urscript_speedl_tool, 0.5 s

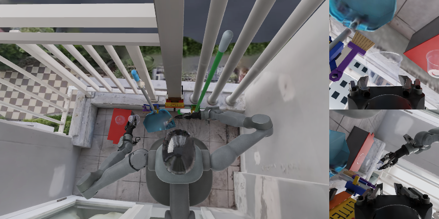R -4 1425 334, -98 18 -2, -15 -88 -46, 26. L -371 1522 345, 0 54 84, -83 47 -30, 69. Camera 1834, -6 96 27, 100 7 0

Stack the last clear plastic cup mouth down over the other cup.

speedl(in_tool([0.000, 0.000, 0.000, 0.00, 0.00, 0.00]), a=5) # right
rq_move(188) # right
speedl(in_tool([-0.065, 0.124, 0.042, -0.24, -0.16, 0.36]), a=5) # left
rq_move(86) # left
